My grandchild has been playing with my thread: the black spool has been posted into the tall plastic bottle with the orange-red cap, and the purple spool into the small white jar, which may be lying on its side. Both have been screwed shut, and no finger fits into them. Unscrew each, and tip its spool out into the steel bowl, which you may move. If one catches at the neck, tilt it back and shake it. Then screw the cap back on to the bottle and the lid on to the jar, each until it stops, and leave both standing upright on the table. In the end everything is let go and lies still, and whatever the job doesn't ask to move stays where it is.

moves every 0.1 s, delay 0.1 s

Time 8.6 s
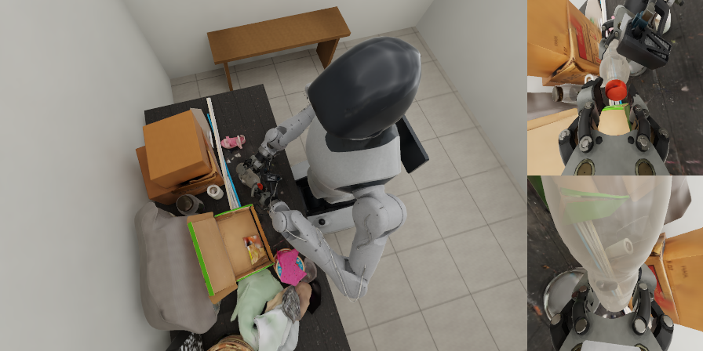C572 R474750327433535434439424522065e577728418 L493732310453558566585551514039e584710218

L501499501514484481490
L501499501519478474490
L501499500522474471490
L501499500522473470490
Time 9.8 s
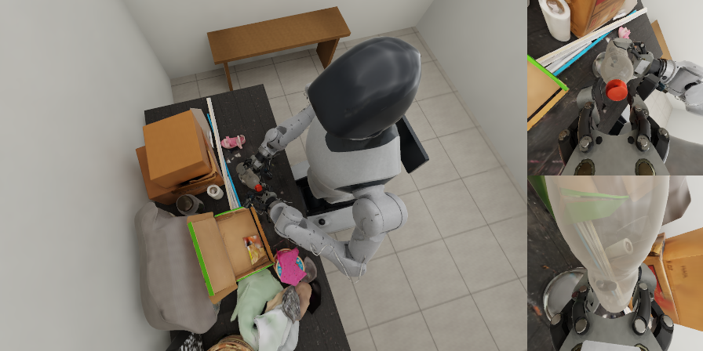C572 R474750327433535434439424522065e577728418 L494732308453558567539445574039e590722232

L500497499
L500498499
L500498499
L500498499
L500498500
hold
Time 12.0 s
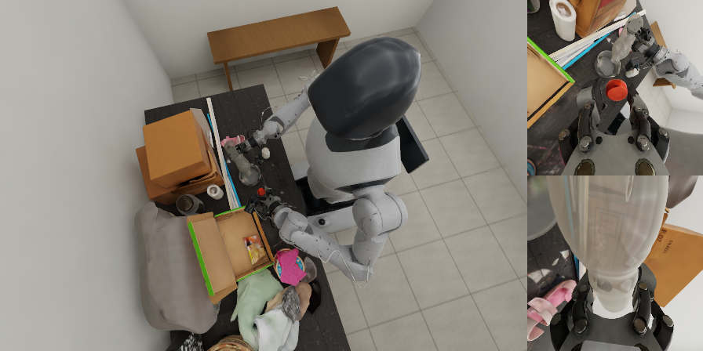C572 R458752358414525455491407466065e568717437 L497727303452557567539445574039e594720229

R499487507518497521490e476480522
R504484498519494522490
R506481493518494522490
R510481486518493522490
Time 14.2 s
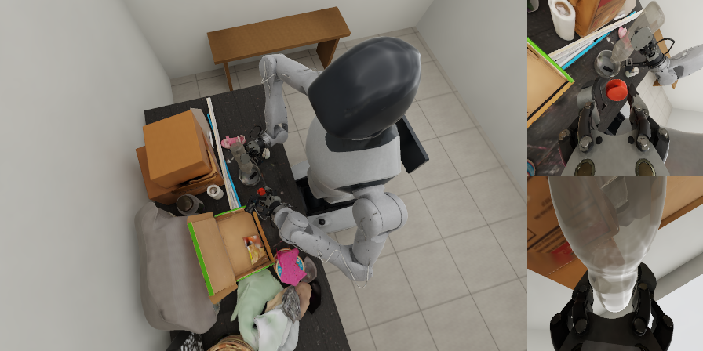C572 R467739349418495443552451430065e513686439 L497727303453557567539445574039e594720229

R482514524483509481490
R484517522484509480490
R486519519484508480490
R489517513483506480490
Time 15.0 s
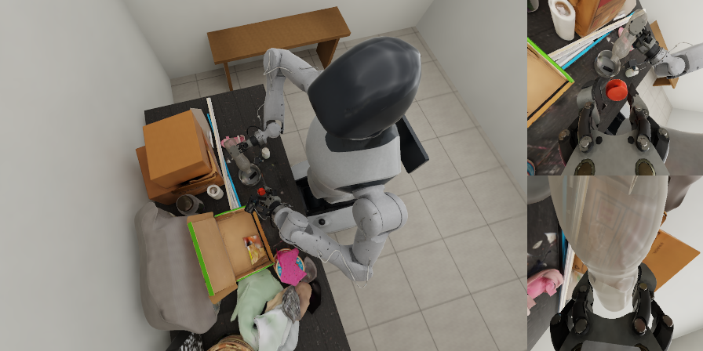C572 R458753359414525455493408462065e517683443 L497727303453557567539445574039e594720229

R505507485482502480490
R509503477481501481490
R513499471480501481490
R518495462479500482490
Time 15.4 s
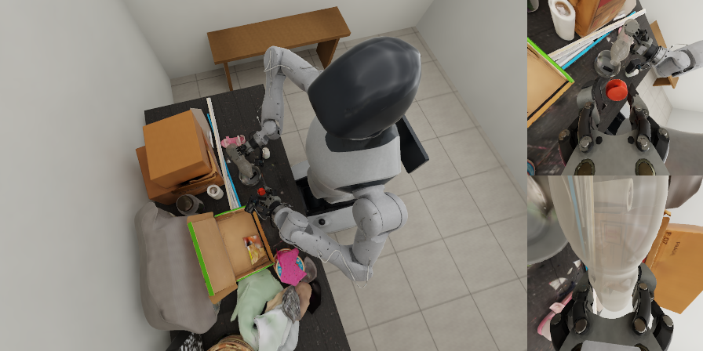C572 R462756351423537448464408489065e517683443 L497727303453557567539445574039e594720229

R521491455478499483490e496512493
R524489453479499484490e495515491
R525487454481500486490
R521489462486500490490 L497505505
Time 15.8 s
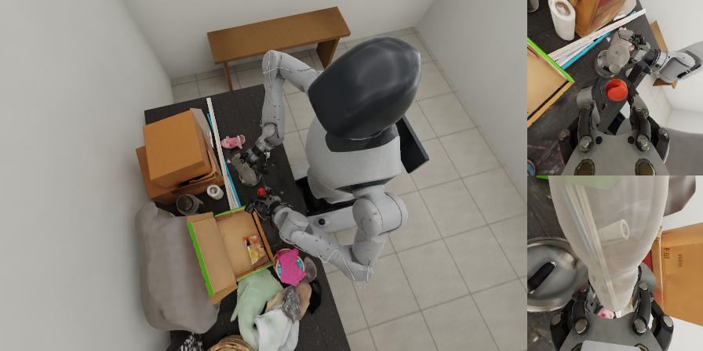C572 R470752334431537438443419515065e515687440 L497727303453557567539445574039e594720229

R516490471490500494490 L494509510
R508495485495500497490 L491511512
R503498494 L490511510
L491510508
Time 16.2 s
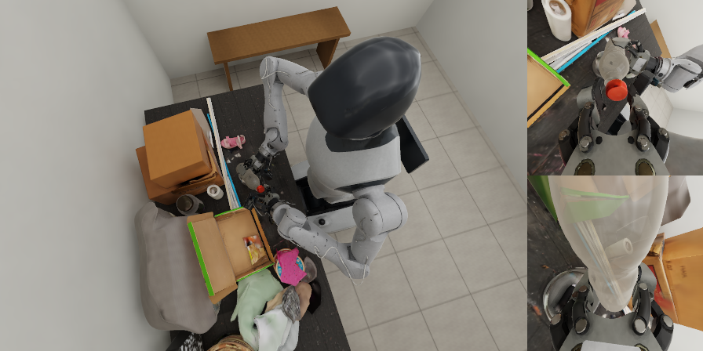C572 R474750328433535435439424522065e513690437 L495731307453557567539446574039e592722231

R501498498 L492508509
R502497496 L495506509
L496504505
L497502503495507508490
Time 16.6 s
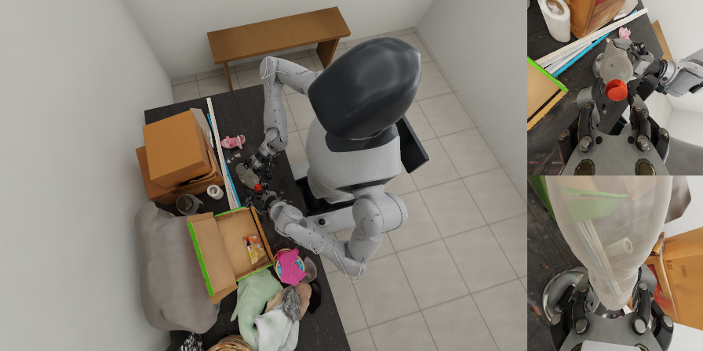C572 R474750328433535435439424522065e513690437 L493733310453558567539446574039e589722232

R502498498 L498501502489515517490
R503498497 L499501501483521524490
R503498497 L499501500479525529490
R503498497 L499501500478527530490
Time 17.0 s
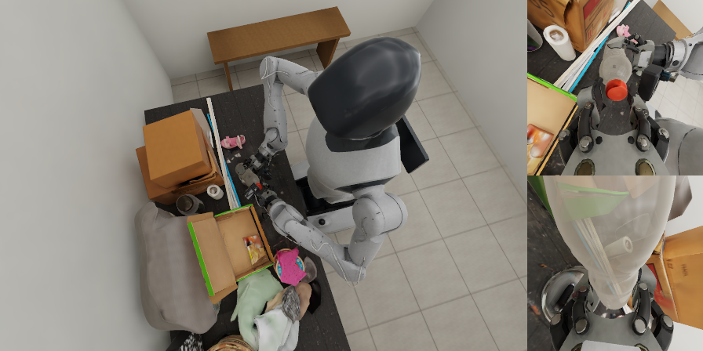C572 R474750328432535435439424522065e513690437 L493733310453557567573483566039e587718227

R503498497 L500500500478527530490
R502498497 L500500500481523526490e496492492
R502498497 L500500500484520523490e498495495
R502498497 L500500501488516518490
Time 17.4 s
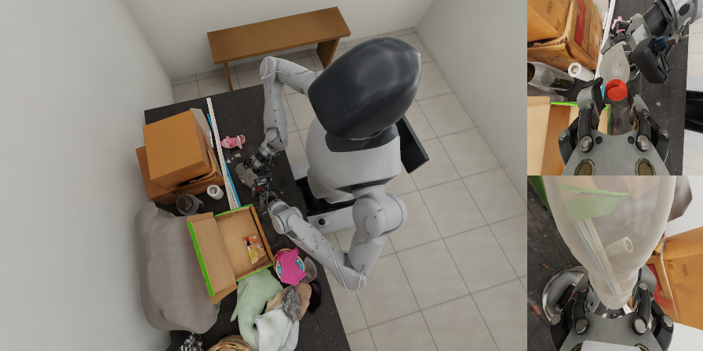C572 R474750328433535435439424522065e513690437 L493733310453558567588532534039e585714222

R501498498 L501500501490513514490
R501498498 L501500501492511512490
R501498498 L501500502492510511490
R501498498 L501500502493509510490e493487489
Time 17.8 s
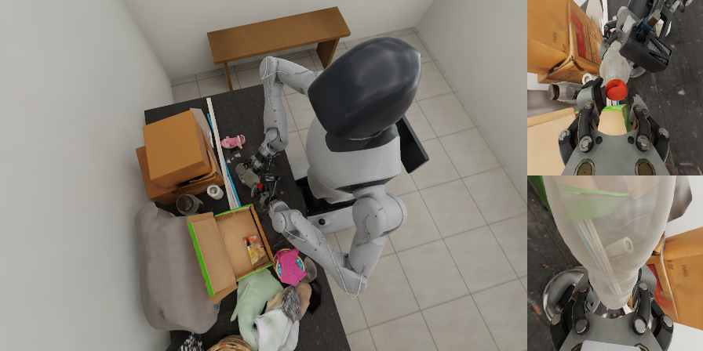C572 R474750328433535435439424522065e513690437 L493733310453558567584552514040e584711219

R501498498 L501500502494508509490e492485487
R500500500 L500500500500500500490
L500500500500500500490
L499500500499502502490
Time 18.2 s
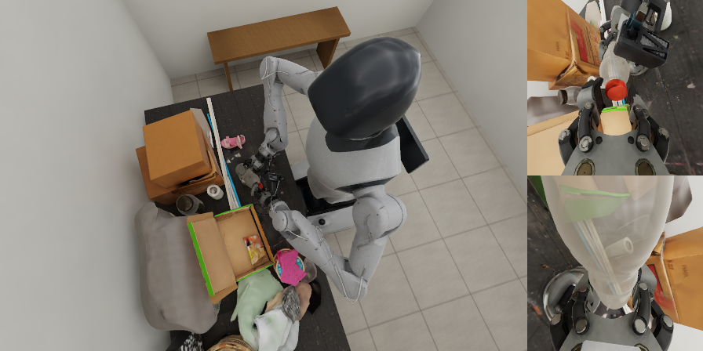C572 R474750328433535435439424522065e513690437 L493733310453558567582557509039e583708217

hold
hold
hold
R500500501500501500528
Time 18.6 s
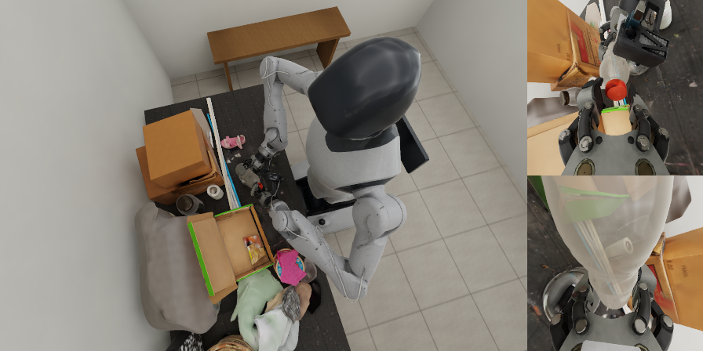C572 R474750327433535434439424522065e513690437 L493733310453558567581558507039e583708217

R500500500501501500528
R499500500501501500524
R499501501500500500506
R499501501
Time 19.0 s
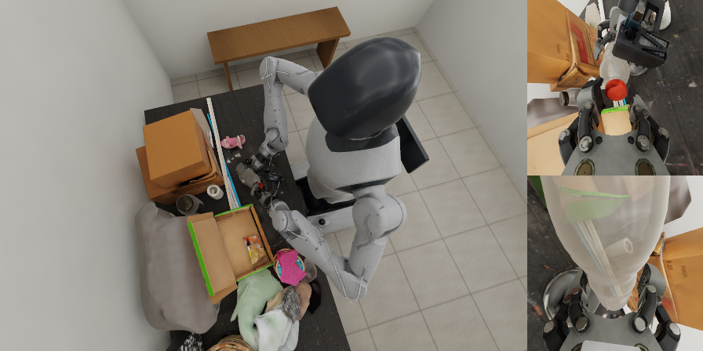C572 R474750327433534434439424522091e513690437 L493733310453558567581558507039e583708217

R498502503
R499501502
R505499506
R511497511
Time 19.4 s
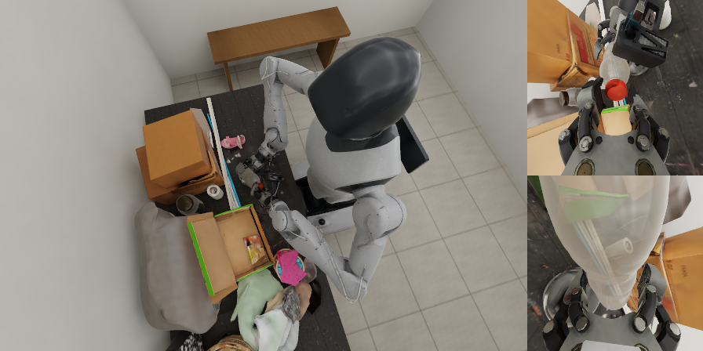C572 R474750328433535435440423522091e514689438 L493733310453558567581558507039e583708217

R522495521
R528493528
R526495526 L506498492497499498490e499487489
R521496521 L512497485494499496490e500479484
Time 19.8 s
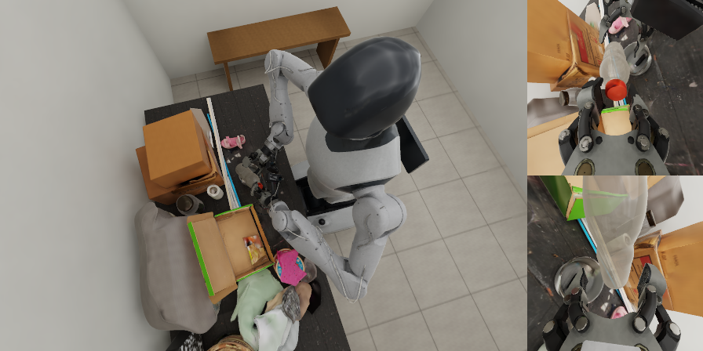C572 R483747337433534435440423522091e520685444 L494733309453559566582556508039e583706215

R508502514502502496481 L524492473488501493490
R497509510504505492481 L532491464485502490490
R488512509505507488487 L533487453481501489490
R485513509506509485500 L536488447478501486490
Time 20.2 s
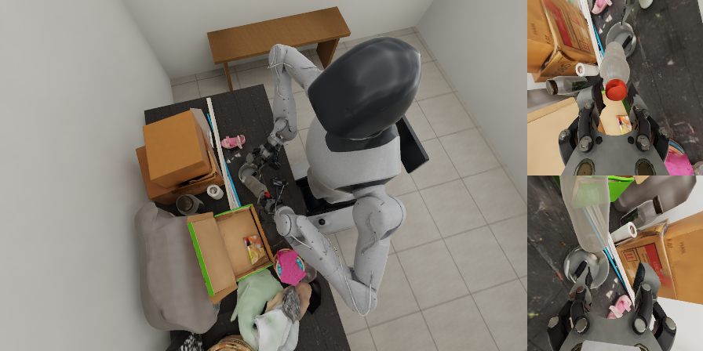C572 R484751342434547442432430522073e522683447 L506732294465579551591542497039e583694207

R484511511507511483500 L530490448477501486490
R487510511508511481500 L525494449477501486490
R491507513508511481500 L519500456479501487490
R494504514508511481500e495501496 L511505459480500488490e483476496
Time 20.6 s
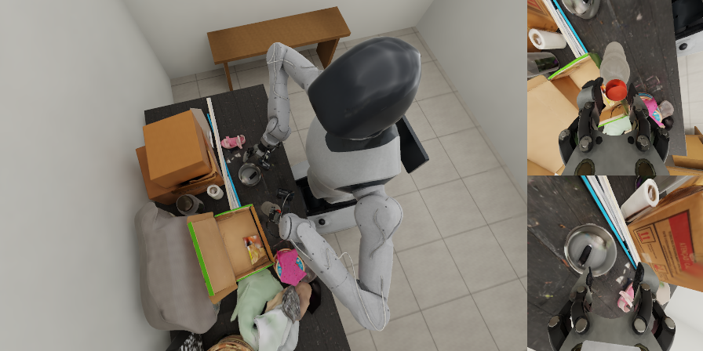C572 R479758349443572461418450527072e520681446 L517730273485596523597518486039e580680202

R501501516508511481500e496501497 L505512467484500489490e480474498
R507500517508512481500 L501515472486500491490
R515498519508512480500 L500519480489500493490
R519494520508512480500 L499521487493500495490
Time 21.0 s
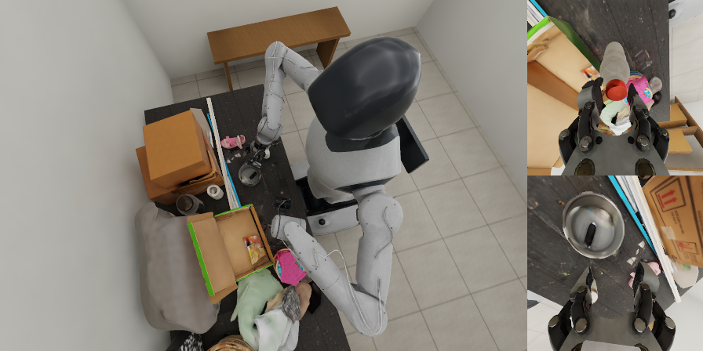C572 R483759358463591481412472538072e518681445 L518736262499600503599502484039e574673202

R528492523509511481500 L500518494497500497490
R534490525509512481500 L501514498
R538492523507510483500 L502508500500500499527e497489499
R536495521505508487500 L502504500500500499527e497484499
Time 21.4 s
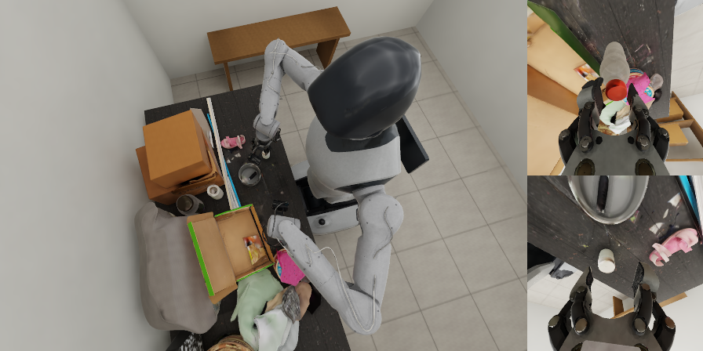C572 R497757368489599497414492550072e518679445 L518742261501600501599499484042e571672202

R525503514503505492500 L499499497499500501523
R514510508502503496500 L500500498499500500506
R507508503 L502501499
R503504501 Le499493500
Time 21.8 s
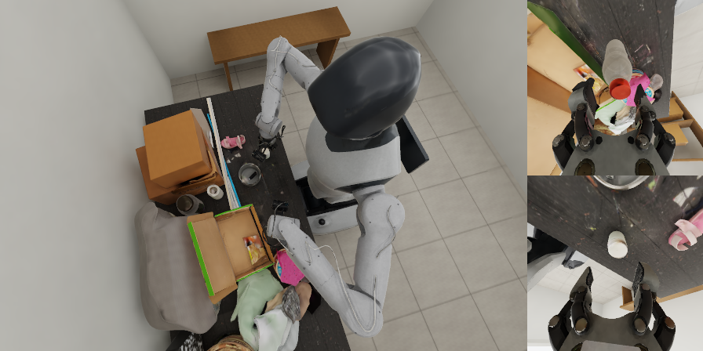C572 R504759372497600501416497554072e520678447 L518741260501600500599499484065e570668202

Le499493500
hold
hold
hold
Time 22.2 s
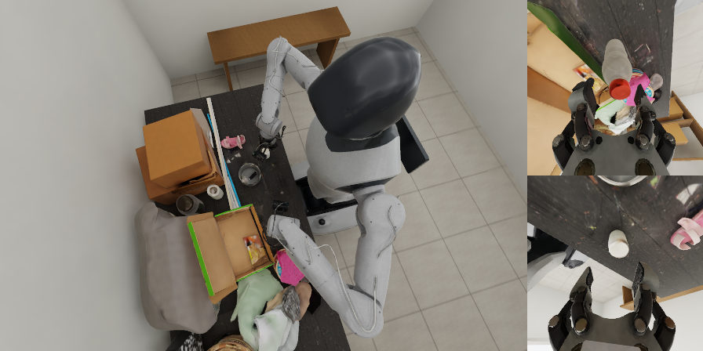C572 R504759372497600501416497554072e520678447 L518741260501600500599499484065e570667202

hold
hold
hold
hold
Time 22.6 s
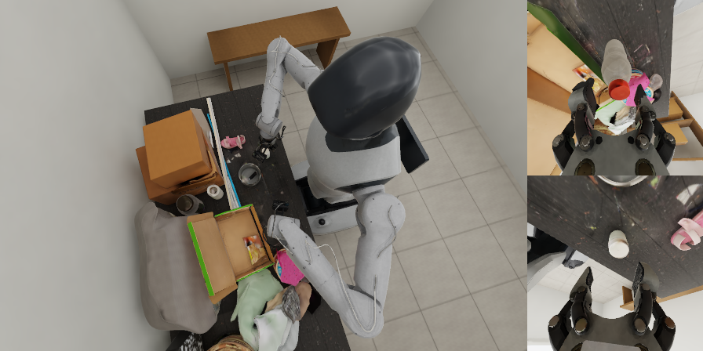C572 R505759372497600501416497554072e520679446 L518742260501600500599499484065e570667202

hold
R498508501 L500490500
R496517502 L500480500
R498529503 L499474501
R499536503500499498500 L499474501e500478499
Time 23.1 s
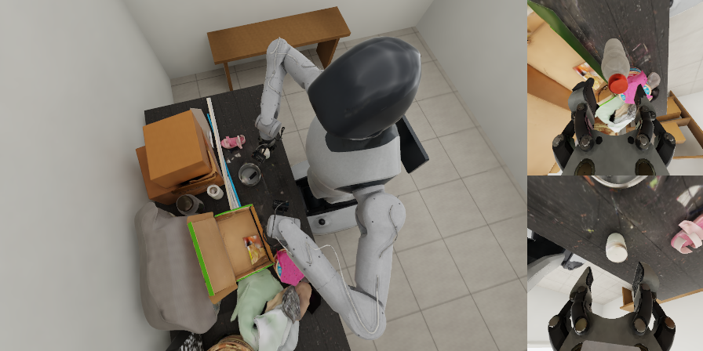C572 R503765372496600500416496555072e519680446 L519735260502600500599498485065e570664202

R501530503 L498484500e500479500
R501521502 L499494499
R501510500500500500460
R502503500500500500460
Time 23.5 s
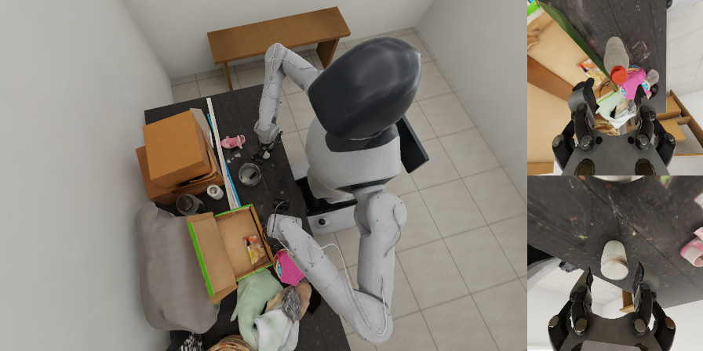C572 R503775373497600501416498554060e518683444 L518731260501600500599499485065e570659202

R501500500500500500460
R501500500500500500460
R501500500500500500460
R501500500500500500460
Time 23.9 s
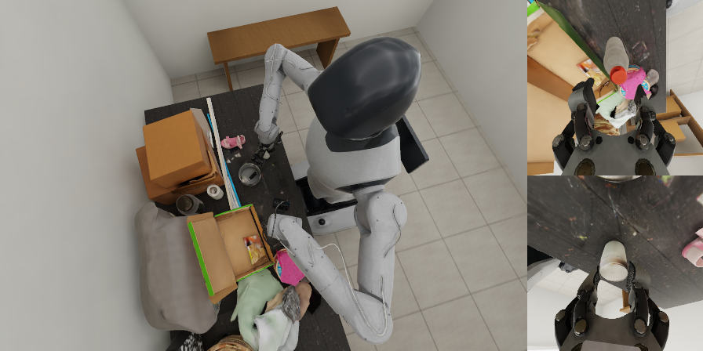C572 R503775373497600501416497554047e518683444 L518731260501600500599499484065e570659202

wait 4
R500492500 L494499507503499503500
R499484499499500500490 L488497513506498506500
R494472490490501500490 L479493523511497511500
R490464483483502500490 L471491531514497514500e502503499
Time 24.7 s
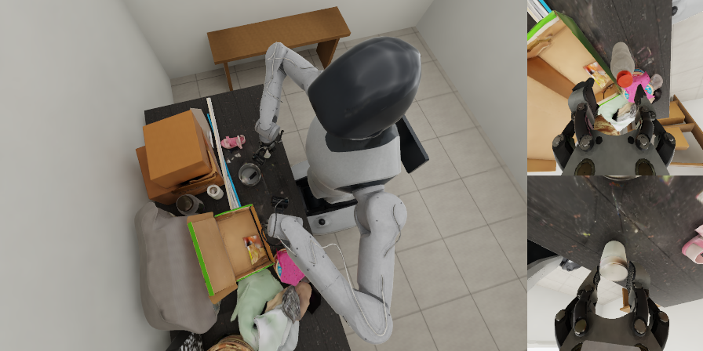C572 R504769371499600495416502554047e521680446 L513730266491599509599510487065e571660202

R485462477478504500490 L467490538517496516509e501507500
R483464471475504500490 L465490541518495518510
R482469466474505500490 L471496542519495519506
R482474463474505499490 L477502542519496518500
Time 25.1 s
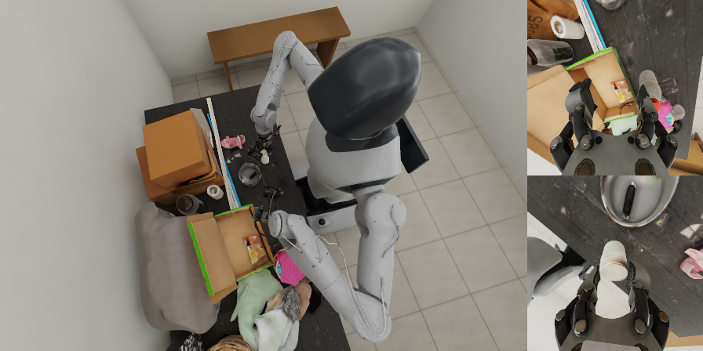C572 R499755358500592460419523553047e528675451 L497725282463587532592539501074e572665201

R483480460475504499490 L488511540519496517500
R484484457475504499490 L495518539519496517500
R487488457477503498490 L507529537519496516500e514539504
R489491460480503498490 L513535536519496515500e512544507
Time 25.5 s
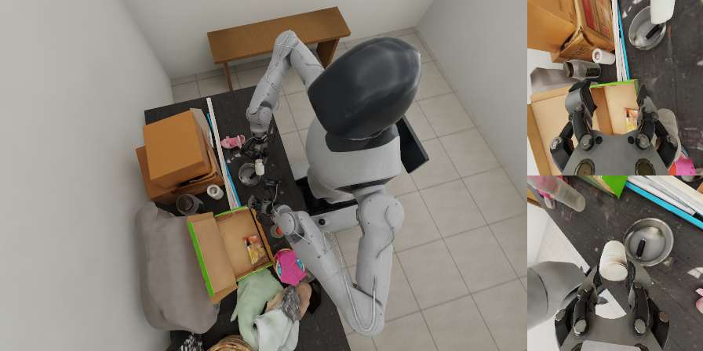C572 R493748341498571429422543545047e527676451 L491729298437560549575562521074e575676203

R493495469485502499490 L520541534518497513500
R496497478489500499490 L519544529516497512500
R498499489495500499490 L519544524514497510500
R498500496 L517541521512497509500
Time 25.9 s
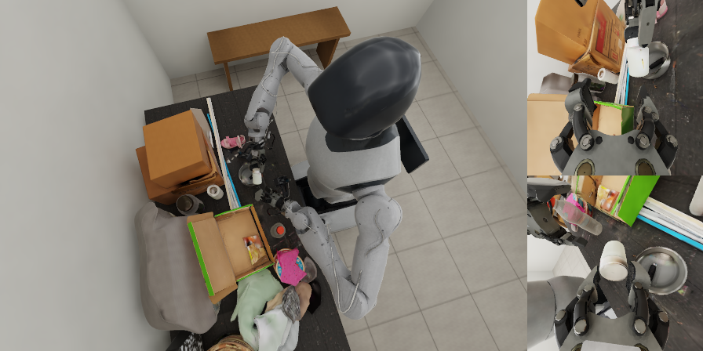C572 R491747332498558419423551539047e523679448 L498741311424529558559570541074e577692207

L513533515508497506500
L509525511505498504500
L503514504502499502500
L502510500e506506503
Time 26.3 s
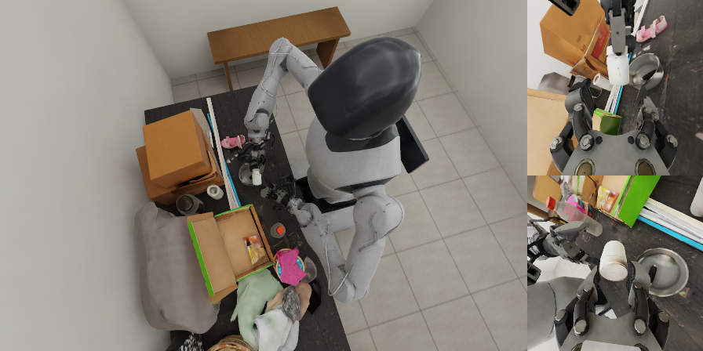C572 R491747332498558419423551539047e523680448 L501749316421517559552570549074e577702213

L500505498e505503501
L499504497
L498504496
L498504497
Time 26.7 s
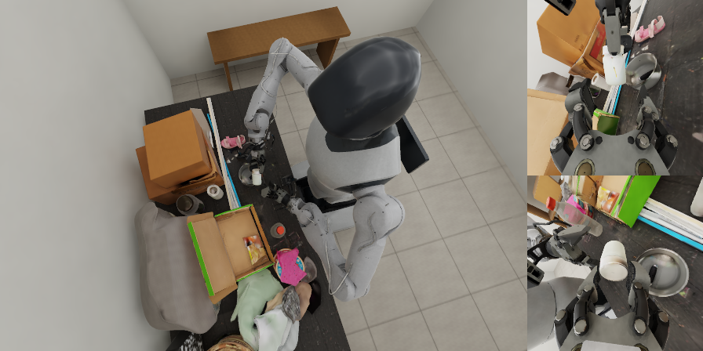C572 R491747332498558419423551539047e523680448 L502749316421518559552569549074e578703213

L499503497
L499502498
L500501499
hold
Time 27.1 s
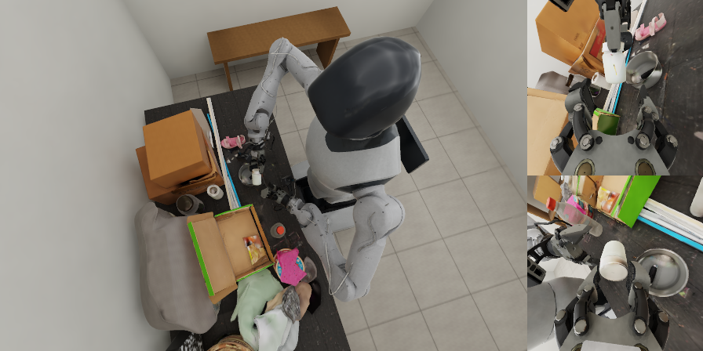C572 R491747332498558419423551539047e523680448 L501750316421518558552570549074e577704214

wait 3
L494501505502498499500
L487502510504497498500
L477503518504498499500
L469505522502498500500
L472503520
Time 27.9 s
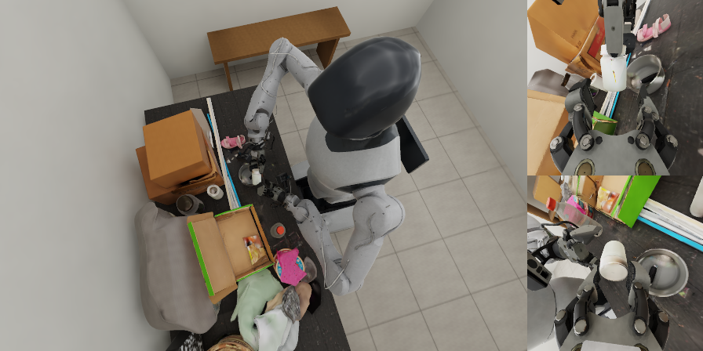C572 R491747332498558419423551539047e523680448 L493752322419518556552566554074e573708219

L478502515
L488501508500500500460
L495499503500500500460
L498499500500500500460
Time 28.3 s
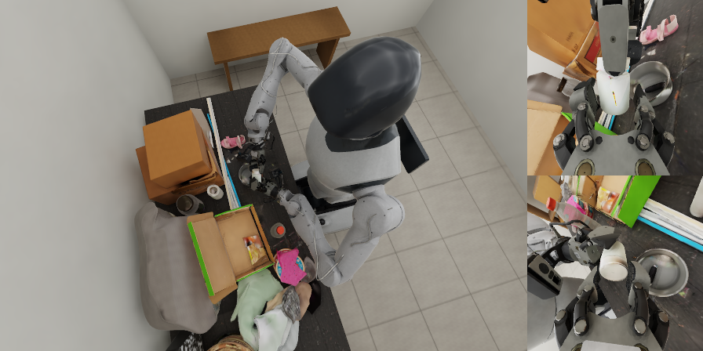C572 R491747332498559419423551539047e523680448 L488752325419518556552566554047e569711223

L499500501500500500460
L500500501500500500460
L500500501500501500460
R501499500499491512490
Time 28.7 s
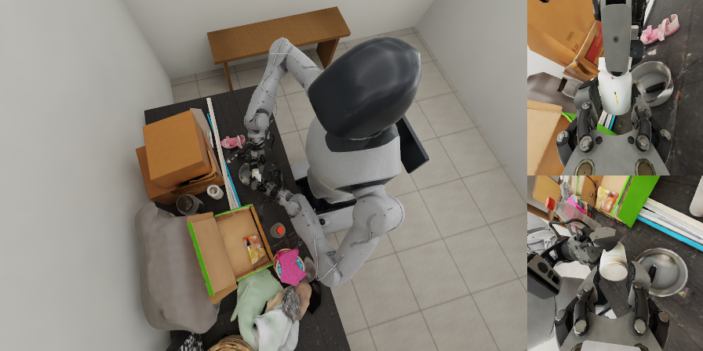C572 R491747332498559419423551539047e523680448 L487753325419518556552566554047e569711223

R501499500499483523490
R502499500499477530490
R502499500499473535490
R503498500498472536490
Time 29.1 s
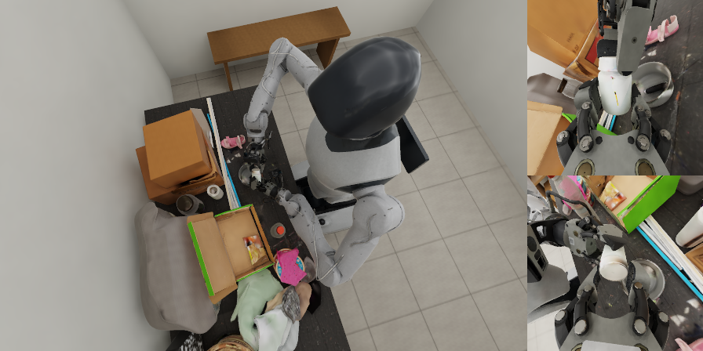C572 R490746332498557418401511510047e523680448 L488752326419517557552567554047e569711223

R503498499498472536490
R504498499499474534490
R505498499499476531490 L500501498
R505498499498480524490 L499501498
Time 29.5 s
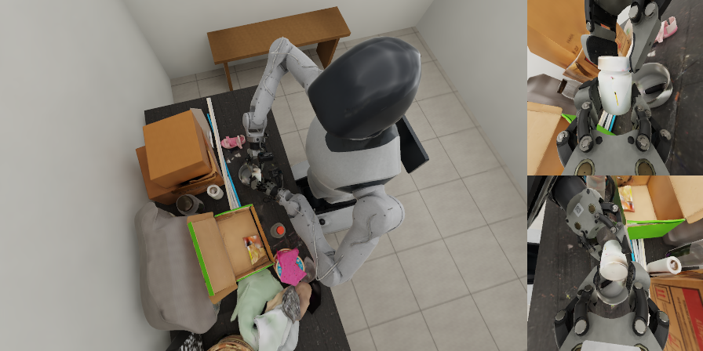C572 R490745332500556417413459472047e523679448 L488752326420517557552567554047e569711223

R506498498498484518490 L499501498e504502501
R506498500499492509490 Le504502501
R506497501 L499500498
R506497500 L499499498
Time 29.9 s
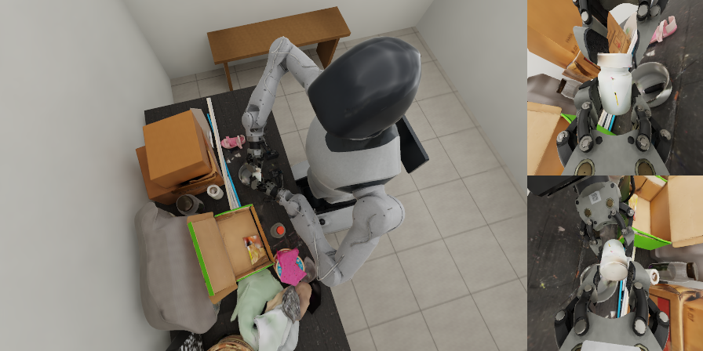C572 R490744332501556417425446462047e523679448 L488753326420518557552566553047e569711224

R505498498 L499499498
R506499498 L498499498
R506499498 L499499498
R506499498 L499499498
R505499498 L499499499
R505499498
R505499498 L499499499
R502496503 L499499499
R499492509 L499499499
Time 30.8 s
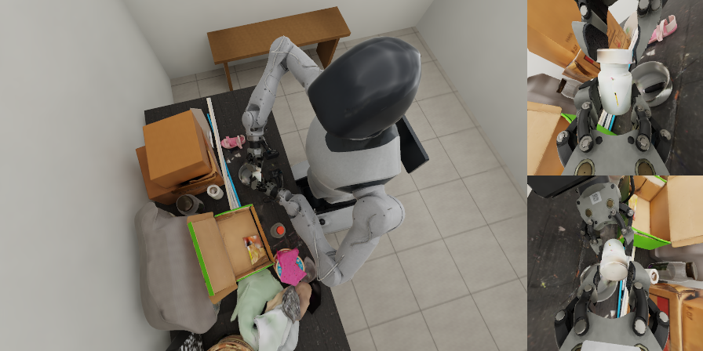C572 R490744333502556417425446462047e524678449 L488753326420518557552567553047e569711224

R498487515 L496504498496499501490
R495484520 L493508498492499502490
R496483519 L488513497485500503490
R497483516 L485516496479500504490
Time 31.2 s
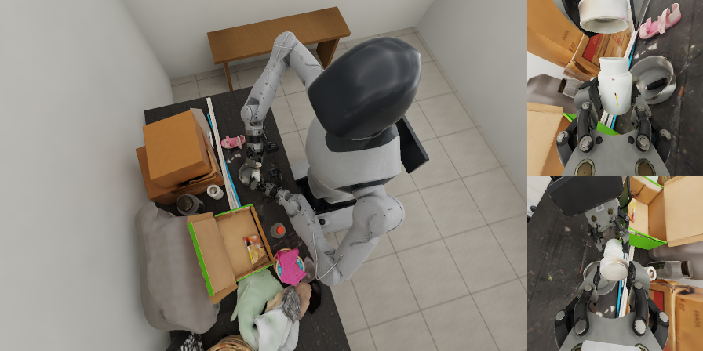C572 R490737339504555416425446462047e528675452 L486757325419524553551574545047e567711225

R498488510 L483514496475500506490
R497493506 L483513498474501507490
R498498503 L484508498473502508490
R498500502 L486505499473502508490
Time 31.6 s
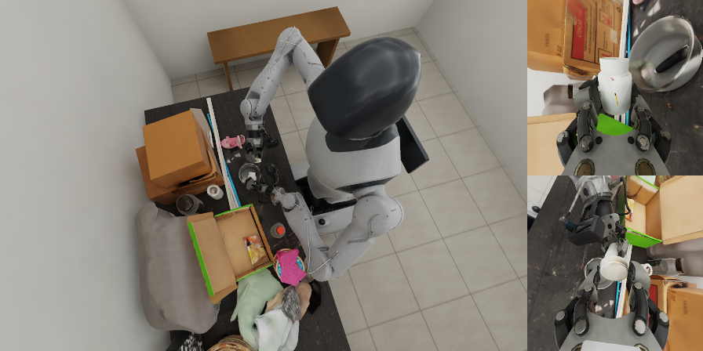C572 R490734341503555416425446462047e531673453 L479763323417535542544589512047e559710229

R499500501 L488499501474503508490e484498511
L490497502473504508490e485498512
L491495502474504509490
L493494504475505509490
